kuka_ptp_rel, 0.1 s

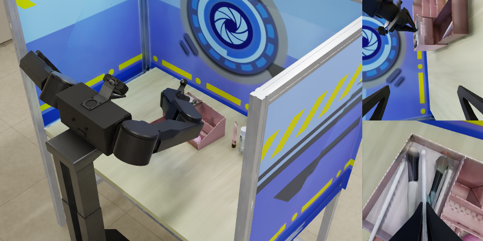R joints -62 -12 86 -49 -72 -42 38, 588 149 119, 59 20 -78, 33 -94 0, 5. L joints 49 -70 -112 87 -17 49 3, 394 350 129, 83 -53 -19, -19 6 -98, 97. Camera -744 -1095 1513, 57 53 -63, 69 -73 0

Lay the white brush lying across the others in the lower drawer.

R: PTP_REL {A1 -0.22, A2 0.71, A3 0.05, A4 -2.20, A5 0.11, A6 -1.03, A7 0.68}
R: GRIP(0.0)
